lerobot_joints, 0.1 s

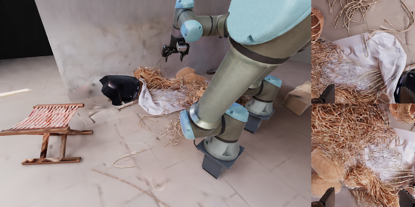R joints 45 -127 111 -96 -70 -41, 375 -312 561, 48 1 -88, 0 100 1, 88. L joints 60 -116 123 -126 -93 0, 421 148 463, 40 -27 -87, 50 86 -4, 88. Camera -160 794 670, 65 -57 -50, -66 -75 0
{"right_j1.pos": 44.6, "right_j2.pos": -126.6, "right_j3.pos": 111.1, "right_j4.pos": -95.6, "right_j5.pos": -70.0, "right_j6.pos": -41.1, "right_grip.pos": 100, "left_j1.pos": 60.1, "left_j2.pos": -116.4, "left_j3.pos": 123.3, "left_j4.pos": -126.3, "left_j5.pos": -92.5, "left_j6.pos": -0.4, "left_grip.pos": 100}

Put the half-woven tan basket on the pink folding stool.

{"right_j1.pos": 44.6, "right_j2.pos": -126.6, "right_j3.pos": 111.1, "right_j4.pos": -95.6, "right_j5.pos": -70.0, "right_j6.pos": -41.1, "right_grip.pos": 100, "left_j1.pos": 52.1, "left_j2.pos": -110.0, "left_j3.pos": 130.2, "left_j4.pos": -141.3, "left_j5.pos": -98.5, "left_j6.pos": 8.7, "left_grip.pos": 100}
